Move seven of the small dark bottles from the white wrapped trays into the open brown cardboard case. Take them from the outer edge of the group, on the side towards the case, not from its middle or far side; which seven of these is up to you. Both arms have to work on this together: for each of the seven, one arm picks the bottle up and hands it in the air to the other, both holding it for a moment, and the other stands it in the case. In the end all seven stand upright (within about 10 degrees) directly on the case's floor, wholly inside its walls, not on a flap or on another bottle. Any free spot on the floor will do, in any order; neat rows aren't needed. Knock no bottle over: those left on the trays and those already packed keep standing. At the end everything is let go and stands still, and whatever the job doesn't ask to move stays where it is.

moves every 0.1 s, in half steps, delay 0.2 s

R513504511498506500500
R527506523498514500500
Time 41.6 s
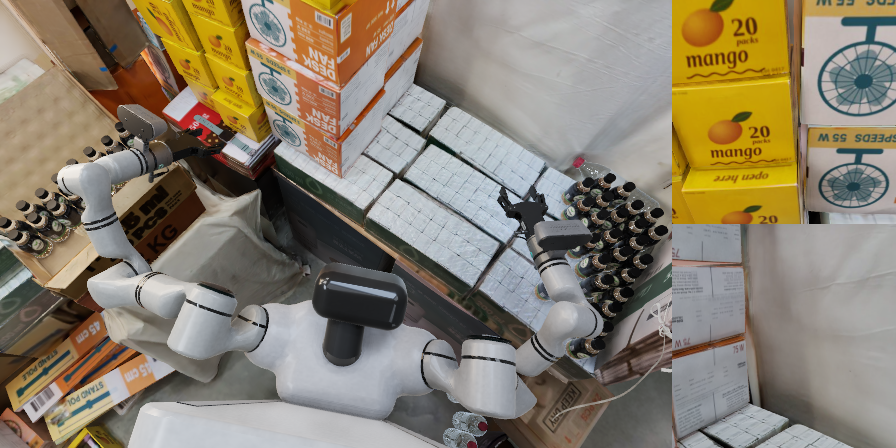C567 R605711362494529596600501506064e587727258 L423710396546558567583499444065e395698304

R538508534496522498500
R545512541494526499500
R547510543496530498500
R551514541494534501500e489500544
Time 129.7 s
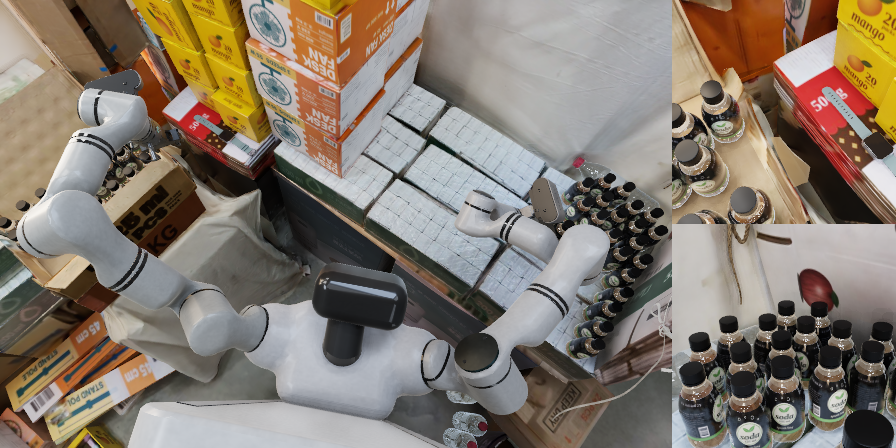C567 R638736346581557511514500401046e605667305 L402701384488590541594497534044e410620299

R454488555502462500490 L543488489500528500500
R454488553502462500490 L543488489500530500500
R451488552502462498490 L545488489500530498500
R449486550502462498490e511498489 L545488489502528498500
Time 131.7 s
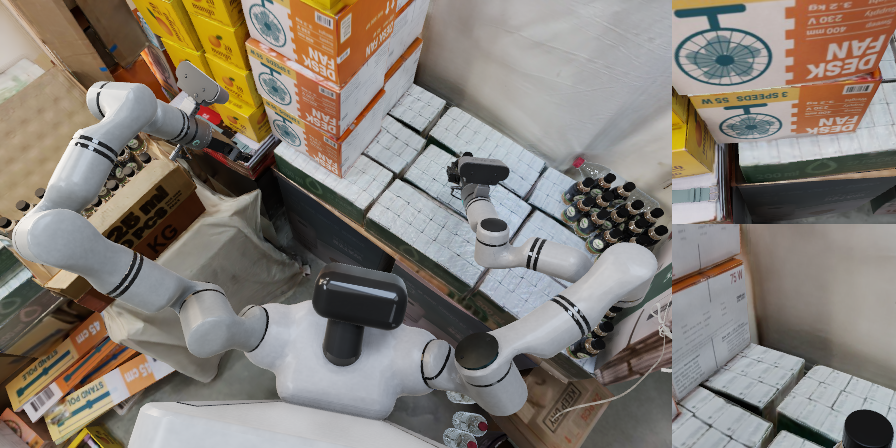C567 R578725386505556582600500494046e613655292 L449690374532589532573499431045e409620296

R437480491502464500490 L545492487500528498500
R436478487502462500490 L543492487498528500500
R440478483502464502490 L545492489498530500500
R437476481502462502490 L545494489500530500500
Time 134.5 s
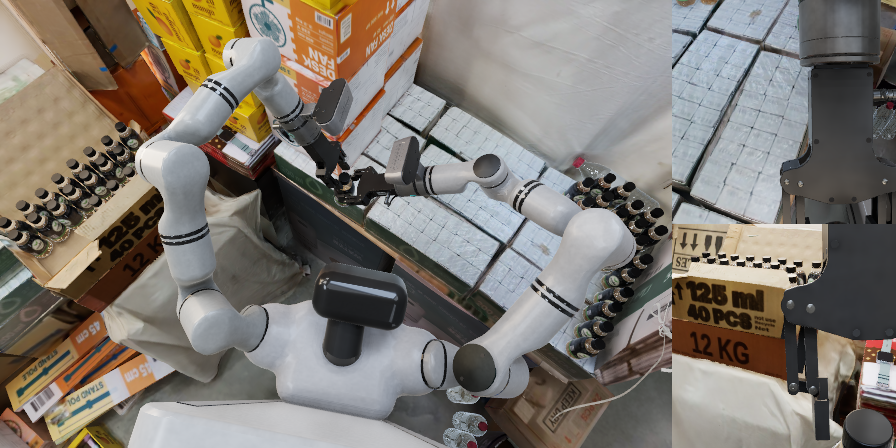C567 R504705359421558522527500596046e595635301 L503693359545588486471500404045e441623325

R494496501 L504502498
R498498500 L502498500
hold
hold
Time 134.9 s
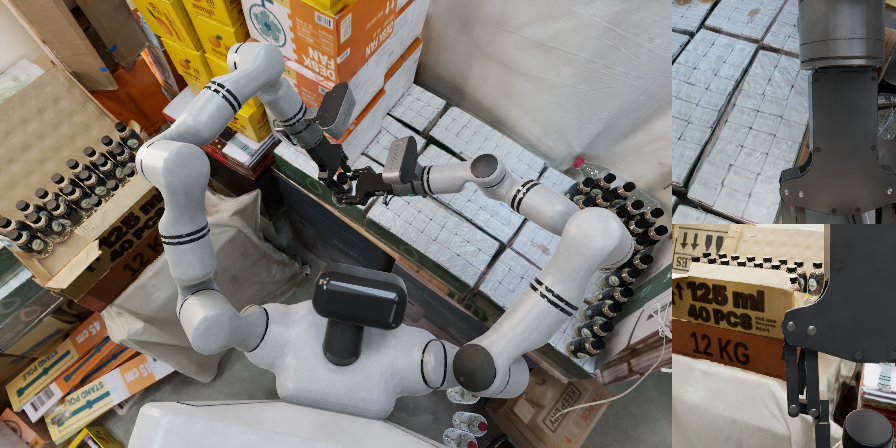C567 R503705359422558522527500596046e595635301 L504695359545588486470500404045e441623325

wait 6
L500500500500500500460
L500500500500500500460
L500500500500500500469
L500500502500500500476
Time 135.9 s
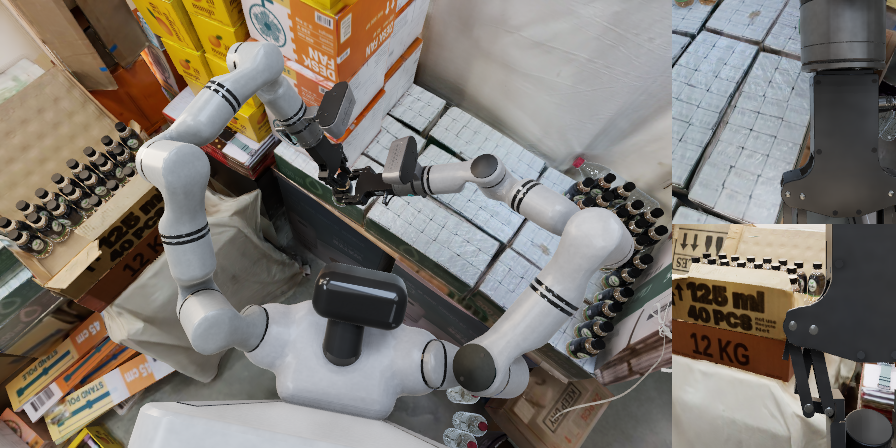C567 R503705359421558522527500596046e595635301 L505694359545588486470500404028e441624325

L500500500500500500476
L500500500500500500476
hold
hold
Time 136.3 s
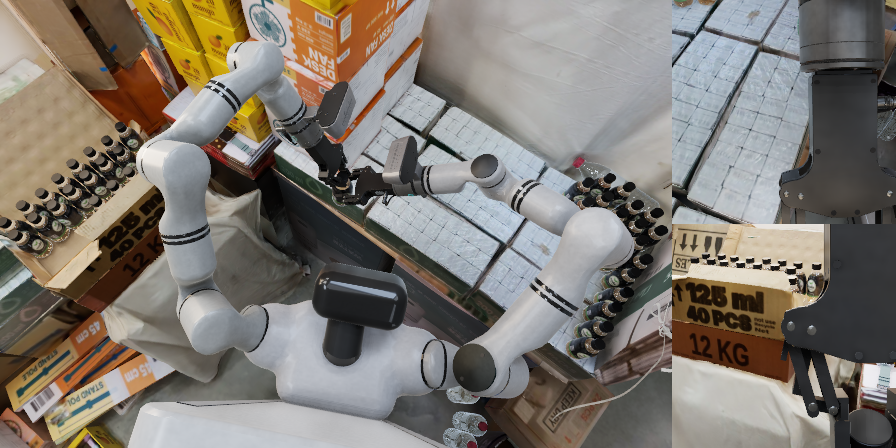C567 R503705359421558523528500596046e595635301 L505694359545588486470500405025e441624325

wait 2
R500500500500498500519
R502500500500498500519
R520500498500500500516 L482500504
R540504496500504500500 L464500506500496500490
R561504501500512502500 L444496506500486500490
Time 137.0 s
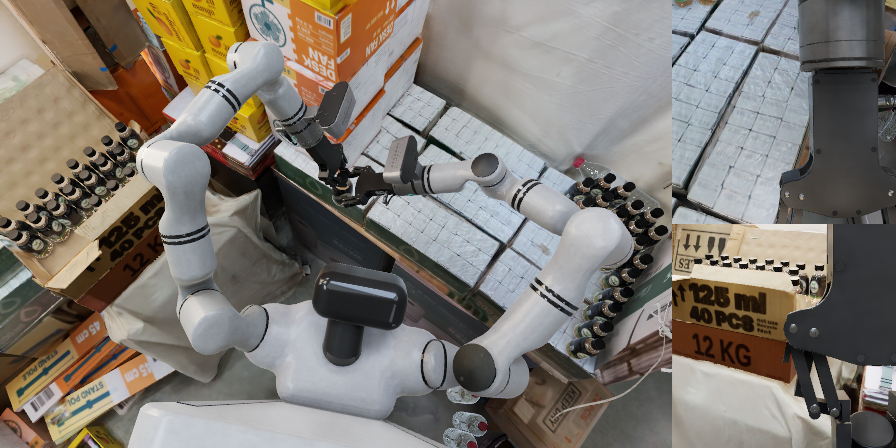C567 R503705359421557522527500596061e596635301 L504694359545588486470500405025e440623325

R569506506500516502500 L434494505502480500490
R575508520500524502500 L428492504502474500490
R571508524500530502500 L428490500502470500490
R570510532500534504500 L429488496502468500490
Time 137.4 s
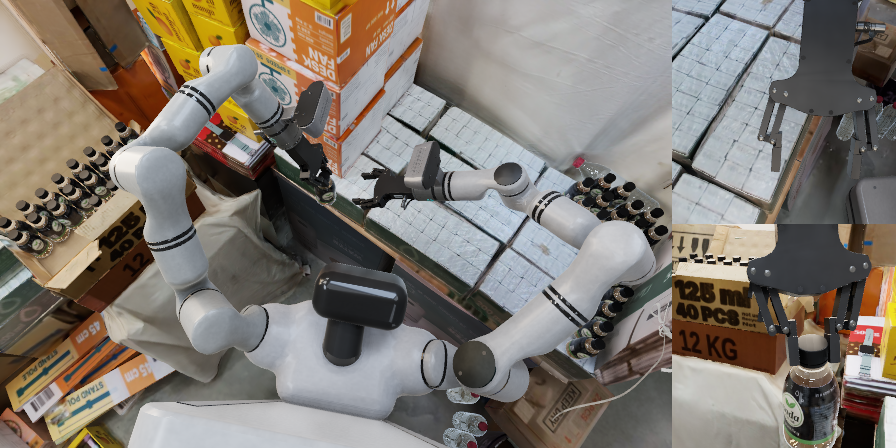C567 R515706359422556528534500594063e602636295 L493694359546588490480499402025e431621320

R569510539502536504500 L433488495504468498490
R567512543500540502500 L433490493504466498490
R561512543500540502500 L431488492502464498490
R559512544502540502500 L433488491502464500490
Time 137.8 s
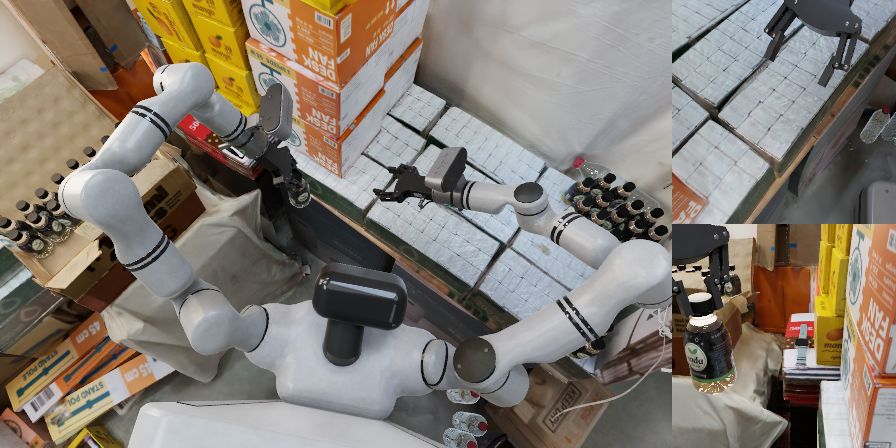C567 R527707365429554544552500585063e607636288 L480694358546589499500499400025e420619310

R561516541500542502500 L433488491504464500490
R563516539498542500500 L432488489504464498490
R563516537498540500500 L432488489504462498490
R560516534500540500500 L434490487504462500490
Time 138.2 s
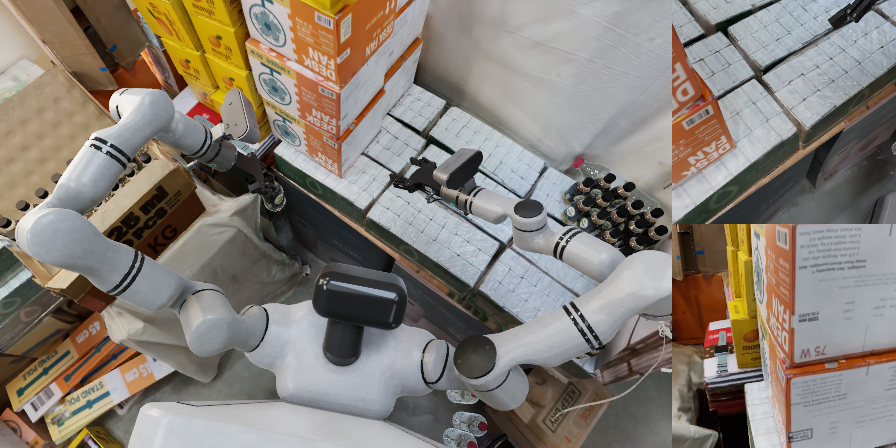C567 R540709375446553566577500564063e610638284 L464692355544589513531499405025e408621295

R562520529498540500500 L434490485502464500490
R563522523498540500500 L434490485502464500490
R565518523498540498500e508532517 L434492485502462500490
R564520517496538498500 L436492485504462500490
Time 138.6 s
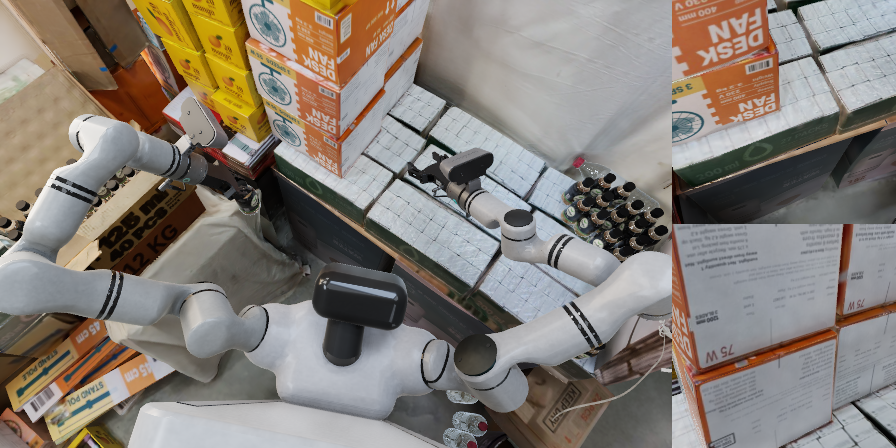C567 R553712382467553578592500538063e611641285 L449691352539589526557499418025e398628283

R568526513494540503500 L436494485502462500490
R568522511496540500500 L434494485502462500490
R565520509498538500500 L434496485502462500490
R565518505498538500500 L434496483500462500490
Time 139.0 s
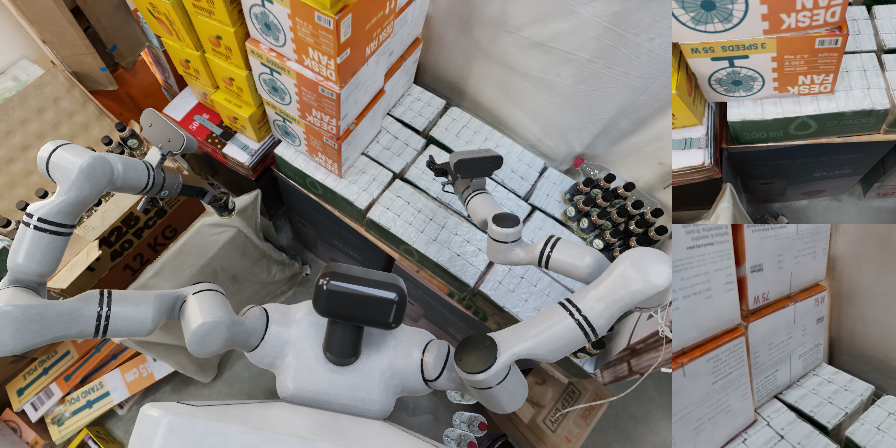C567 R567715386492554584599500510063e612646289 L436689349530588536578499438025e393635274

R569520502496538498500 L434496483500460500490
R568518498496538498500e493530527 L432496485500460502490
R568518492498540500500e493534527 L432496485500462502490
R569524484496540502500 L432496485500462500490
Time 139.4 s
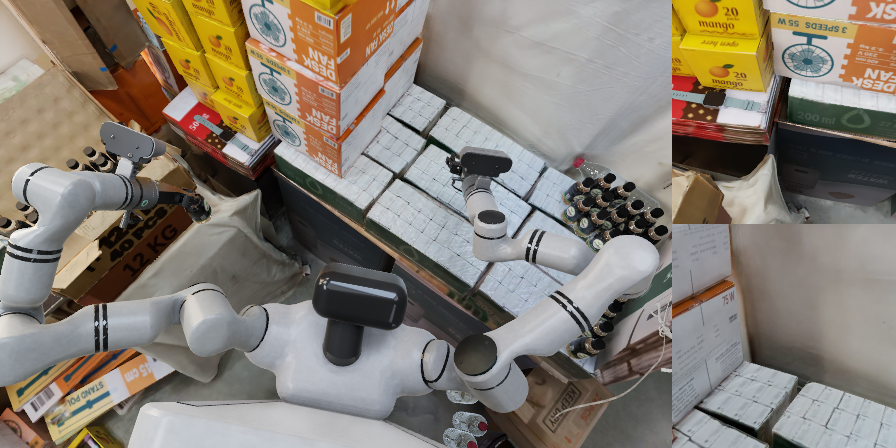C567 R582718387515555582598500482063e609649295 L423688346518588543593499463025e392639266

R568522482496540500500 L432496485500460500490
R566516483498540500500 L432494487500460500490
R564518479498538500500 L432494487500462502490
R564518477498538500500 L430496490500460502490
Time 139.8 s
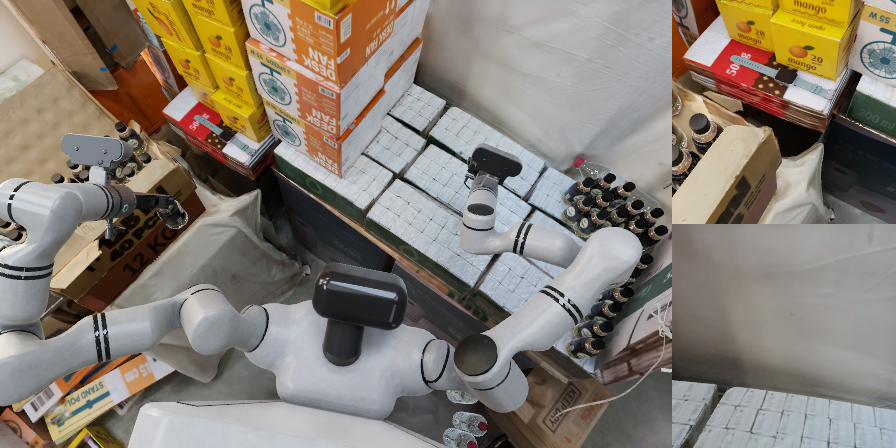C567 R595721385535557574590500457063e608654299 L411688343507588546599499487025e393641261

R566518475498540498500e488534519 L430496490500460500490e501502492
R563516473500540498500e490536519 L431496492500462500490e502500496
R563520469498538500500 L433496493502462502490
R563518467498538500500 L429496494500460502490
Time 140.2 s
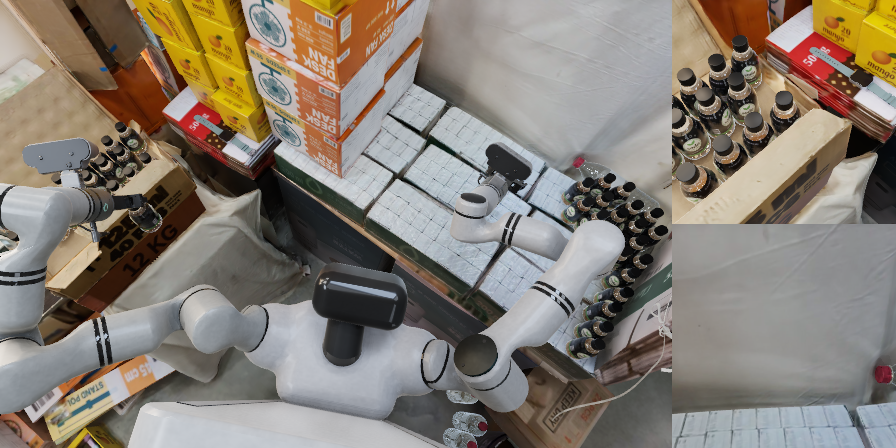C567 R610724380557557559572500430063e605659304 L395687340491589546598499520025e394640259

R563516467500540500500 L429496496500462500490
R561516467500540500500 L430496500500462502490
R555514468498536500500 L434496501500464502490
R534510480498522500500 L458498503500478502490
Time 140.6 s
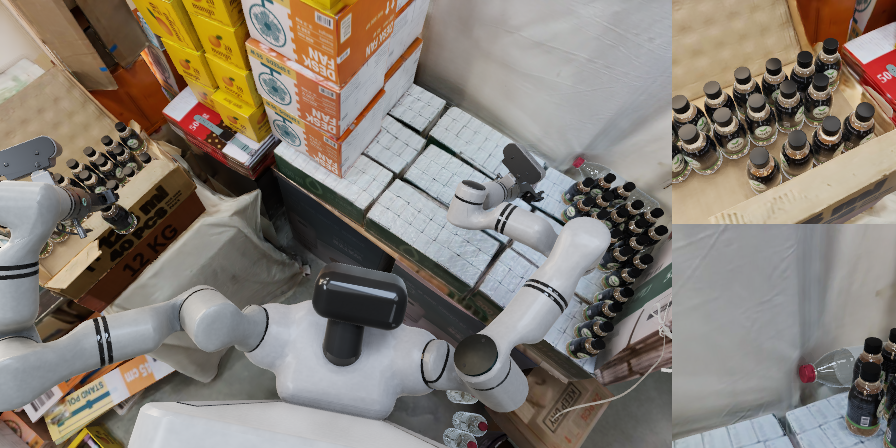C567 R622726374570557543552500415063e603663307 L382686339480589542590499544025e395638259

R526508485500518500500 L466498504500482500490
R526508483500518500500 L464498506500482500490
R524508483500516500500 L464498506500484502490
R521506486500514500500 L473498507500486502490
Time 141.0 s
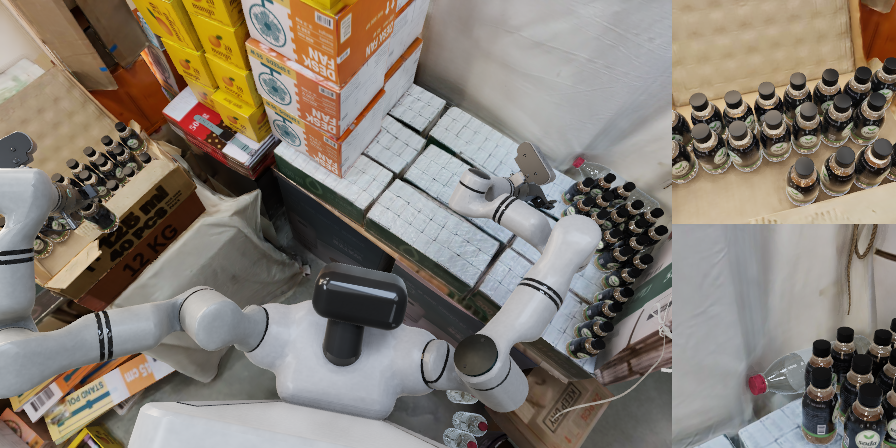C567 R632728369577557527533500406063e601665309 L371686339472588537578499562025e396635261

R513504490498510500500e498516502 L482498504500492500490
R509504491498508500500e498514502 L488500503498494500490
R513506490500508498500 L488500503500494500490
R515506488500508498500 L487500506500494502490
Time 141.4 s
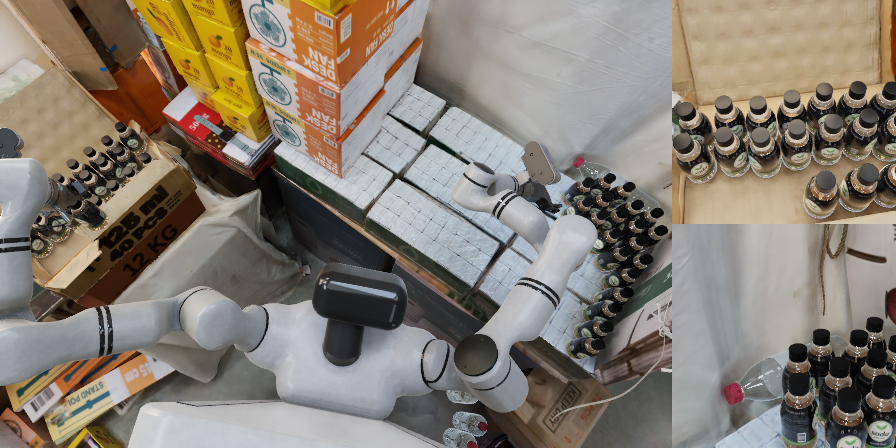C567 R635729367579558521526500403063e600667310 L366685340469588535573499568025e397633264

R515504488500508500500 L484498504500494502490
R515504488500510500500 L487498506500494502490
R513504490500510500500 L488498503
R506504495 L492500503
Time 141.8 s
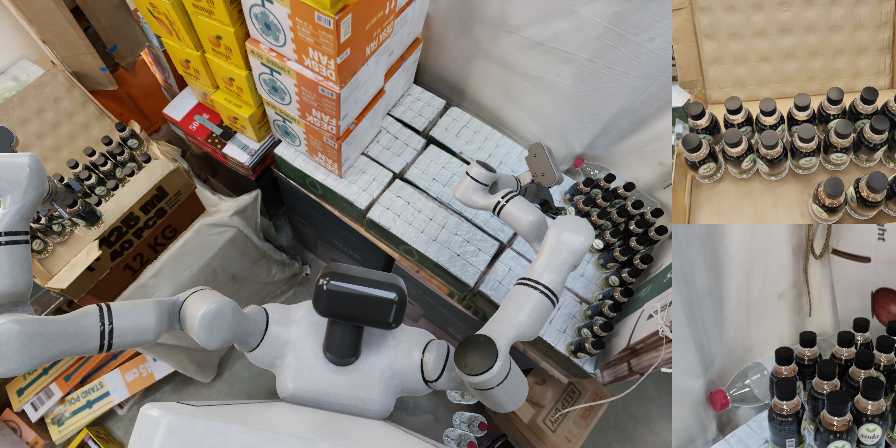C567 R637730366580557517521500402063e600668310 L364686341467589533570500571025e397632265

L496500502
hold
hold
hold
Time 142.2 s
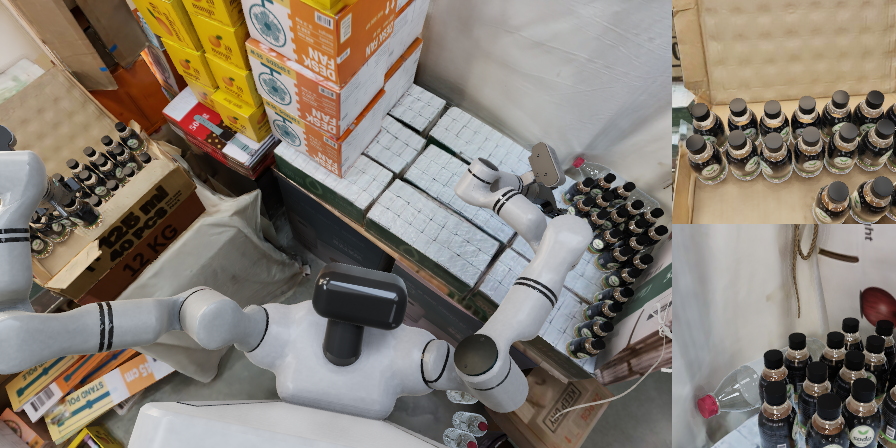C567 R639730365581557514517501401063e599669310 L363686341466588532569500573025e397631266

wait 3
R508504501500500500486 L483500506500498500490
R514510502500500500486 L467500514
R523516504500500500491 L456500521500496498490
R527520503 L449502526500496498490
R533522504 L445510528500496500490
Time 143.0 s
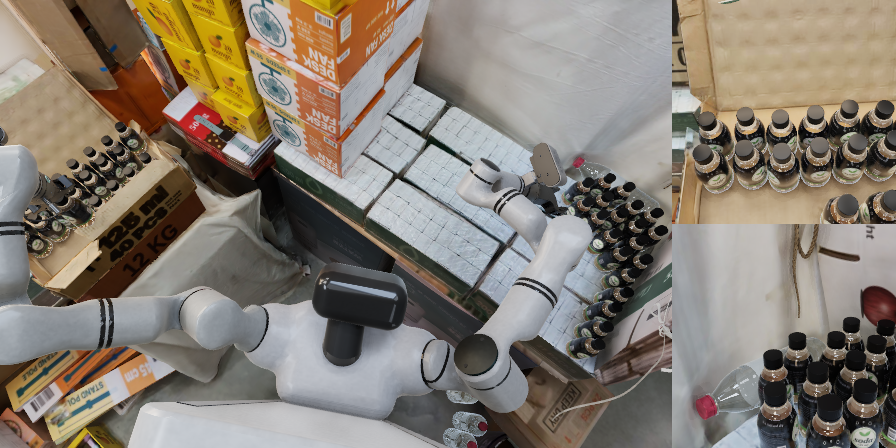C567 R641732365581557514516500401050e599670310 L358686343465588531567500574025e397630269

R535524504 L447518530
R535524504 L459536527502498498490
R535526506 L470550521
R535526506 L485558514500498496490
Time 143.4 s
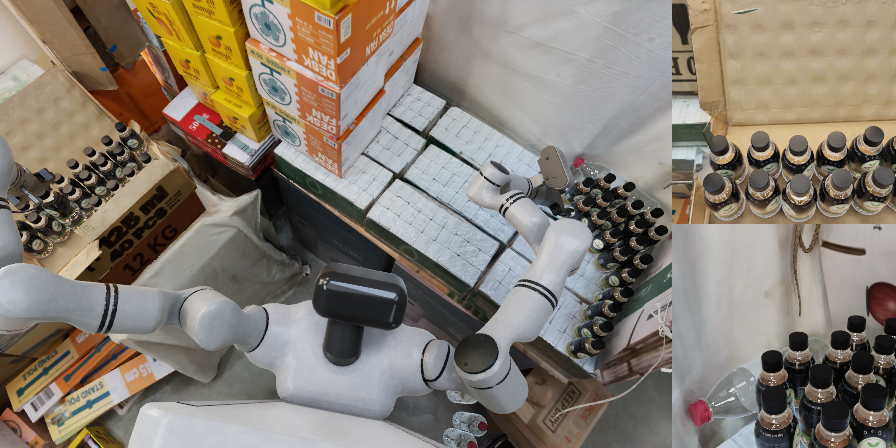C567 R647736366581557514517500401050e600672309 L346689347465589530565500576025e399627277

R535526504 L493562507
R535526504 L502566504500500496490
R535526506 L502568500
R533526506 L502566502500500496490
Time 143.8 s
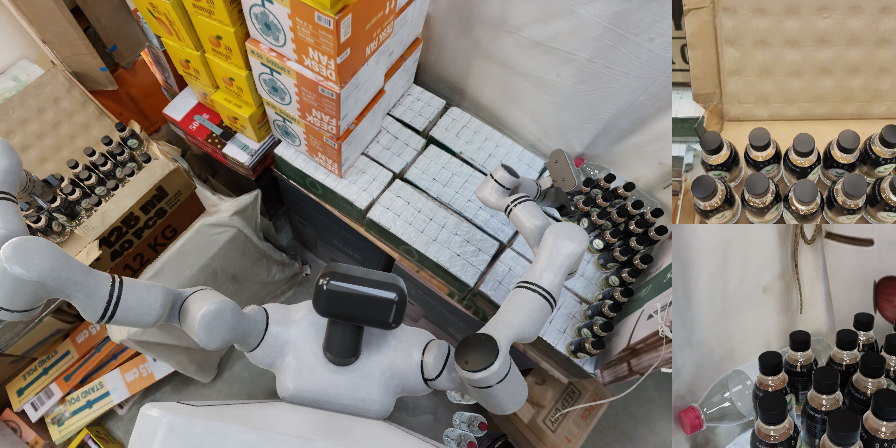C567 R655741367581557514516500401050e601675309 L342702350466589530564499577025e400625282

R529522505 L504560502
R518516502 L504538502e509496523
R512512503 L502532500
R512510503 L498532498500500498490
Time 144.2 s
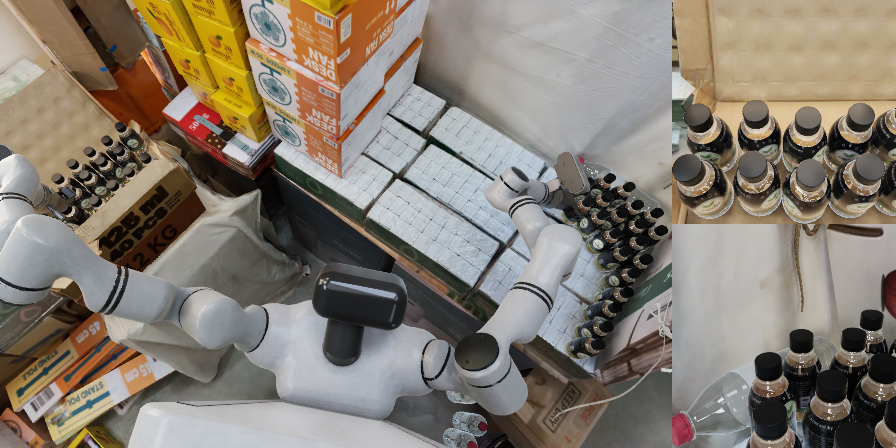C567 R661745368581557514516500401050e600678309 L343714350468590530564498577025e402624288

R510508501 L502532498
R508508501 L500524500
R506506501 L500518496
R506506501 L500516498
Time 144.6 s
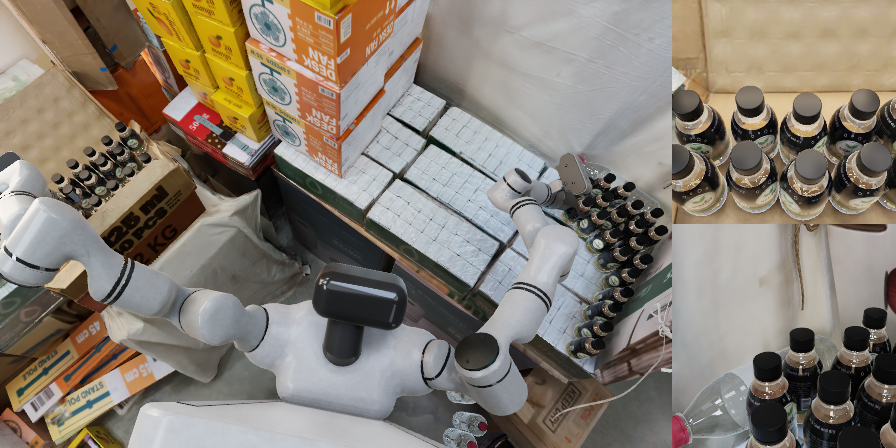C567 R663747369581557514516501401050e600680309 L343720350469590530565497576025e404623293

R508506501 L500516500e506502521
R508506501 L502516498500500498490
R508504501 L504512504
R506504501 L500512502
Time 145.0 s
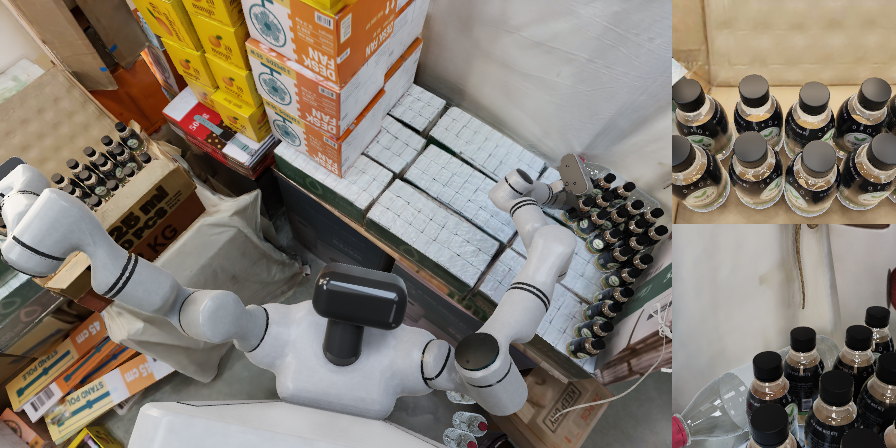C567 R664748369581557514516501401050e599681309 L343724349469590529565497576025e405624296

R504504500 L500508498
L504506496
L506506495
L508506495
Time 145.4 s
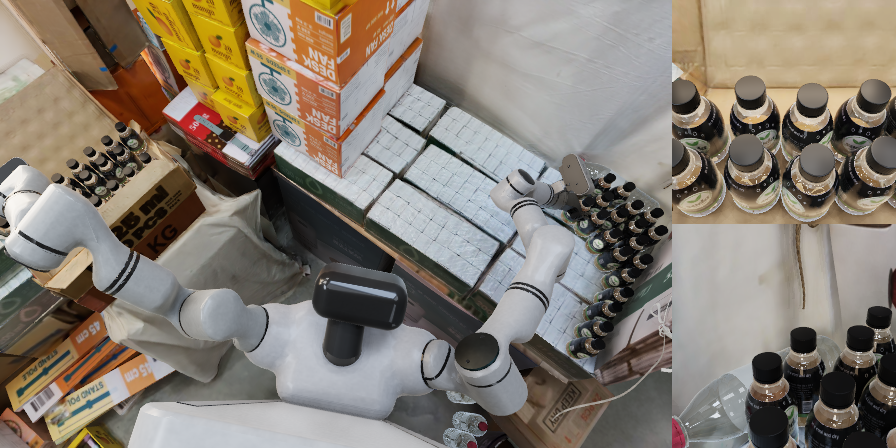C567 R665749369581557514516500401050e599681309 L342725350469590530564497576025e405624298

L508506495
L508506495
L508506495
L508506495
R498500500500500500460 L508506495500500496521
R498500500500500500460 L508506495500500496521
R500500500500500500460 L505504493498498498517
R500500500500500500460
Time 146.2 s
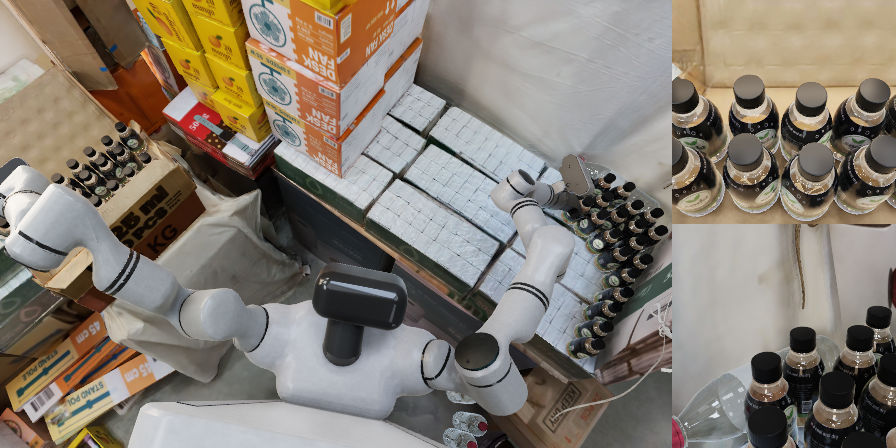C567 R666749369581557514517500401041e599681309 L342725350469590530565496576034e405624298

R500500500500500500460
hold
hold
hold
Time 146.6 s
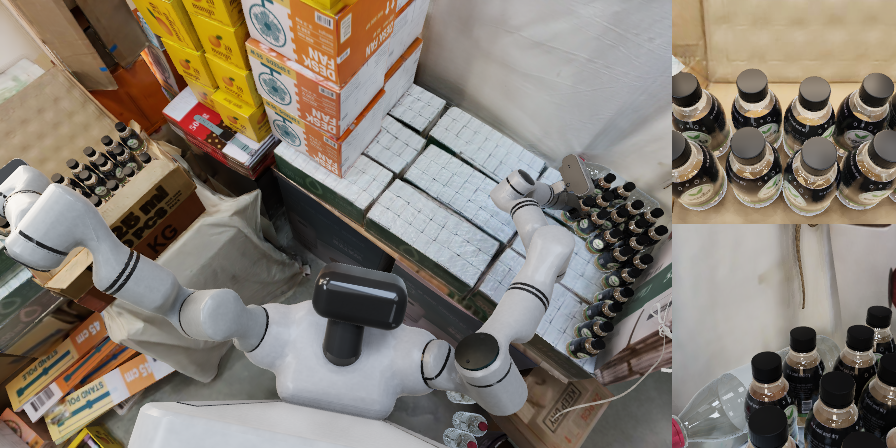C567 R666749369581557514517500401041e599681309 L343725349469591529564497577044e404624297

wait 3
R488482499500498500490 L508476499500502500500
R476466501500496500490 L516452496500504500500
R468452502500490498490 L533442506504514498500
R480466502500492498490 L528464513504516500500
R478466502500490498490 L518460496502512502500
R460460504500482498490 L539458492500518500500
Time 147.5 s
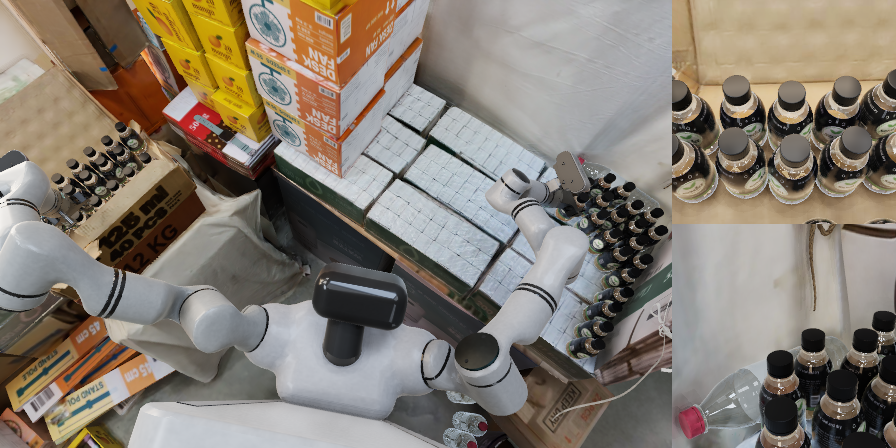C567 R660744369580558517521500402041e602677307 L347718349471591530567496574044e401625285

R447458510502474500490 L545458491500522500500
R449462510502472498490 L549468488498524500500
R447464512500470498490 L554470496500528500500
R443470514500466498490 L558474498500530500500
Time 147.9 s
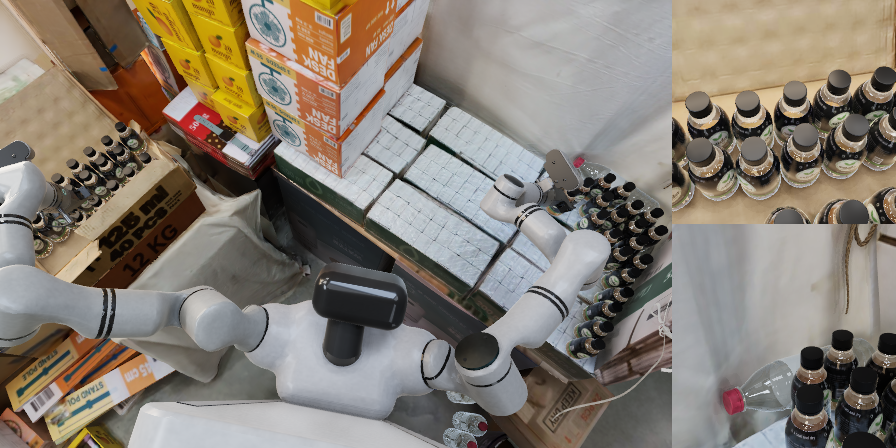C567 R649738371576558530537500407041e607670303 L356708350476590535578496562044e397629273

R441472515502466498490e524488467 L560478499500532500500
R439478515502464500490e523492467 L563482501500532500500
R441482515502464500490 L563482505502532500500
R441482515502464498490 L565484507502534500500
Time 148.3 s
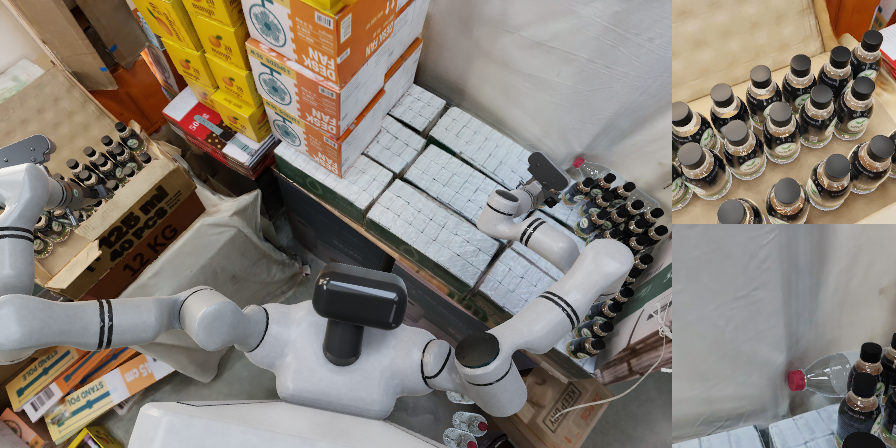C567 R635733375566558548559500420041e612666297 L369703350484590540591497542044e397632267

R438480519502462498490 L567486507502534500500
R438482517500462500490 L569486506502534500500e488520497
R437480513502462500490 L569486506500534500500e486520504
R435478513502462498490e516490466 L567484509502536500500
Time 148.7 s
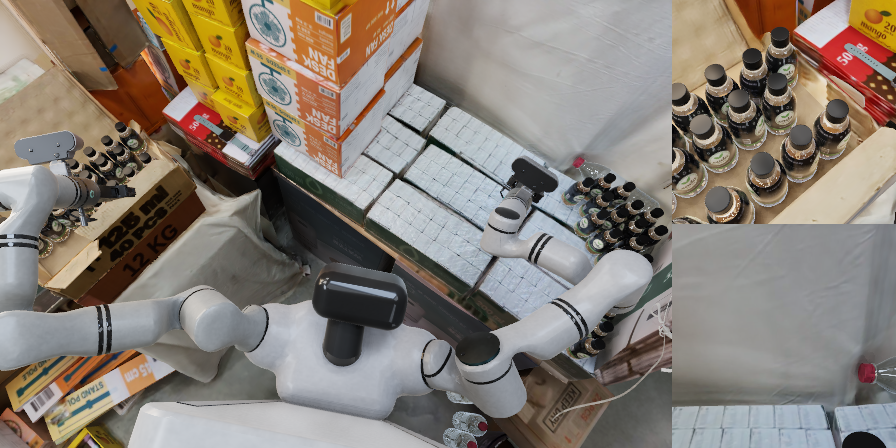C567 R621730378550558565579500439041e615662291 L383700351494590543598497518044e396634265

R437480511502462498490e514492466 L570484510502536500500
R436480507502464500490 L569486508502534500500
R436480505502464500490 L571486508500536500500
R434476507502462500490 L571486506500536500500
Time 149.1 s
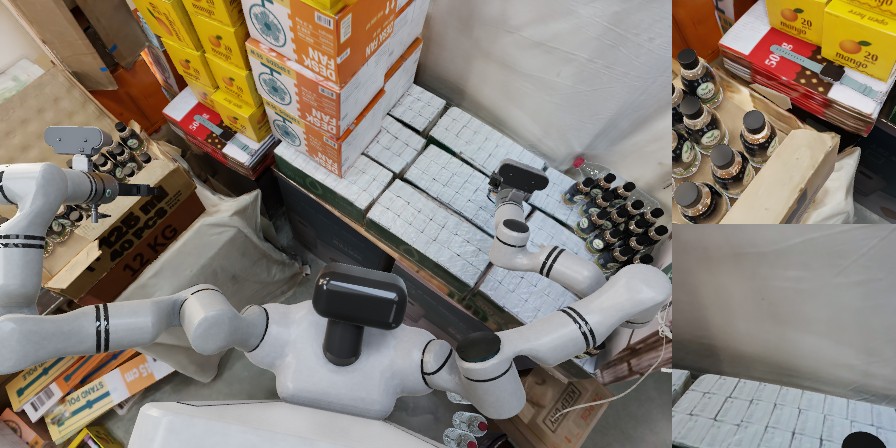C567 R607727380530558576593500464041e618659285 L397697353505590544600498493044e394637266

R436478503502462500490 L569486508502536500500
R436476499502464500490e505482471 L569486506502536500500
R435476497502464500490 L569488506500534498500
R435478495500466502490 L571488508500534500500
